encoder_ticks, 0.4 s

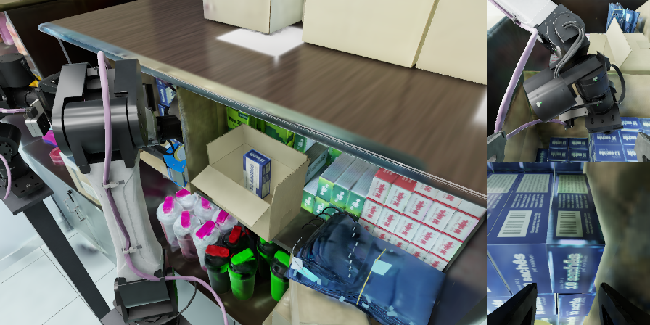R joints 51 103 53 19 51 23, 377 -49 163, 94 -6 -33, -5 -100 2, 42. L joints -27 30 9 20 43 90, 159 100 248, 34 -94 0, 0 0 -100, 89. Camera -81 -580 611, 58 50 -65, 64 -77 -1
2632,3225,2654,2266,2623,2312,42,1741,2387,2152,2280,2539,3073,89

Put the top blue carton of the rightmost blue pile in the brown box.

2624,3227,2654,2277,2613,2303,41,1741,2387,2152,2280,2539,3073,90
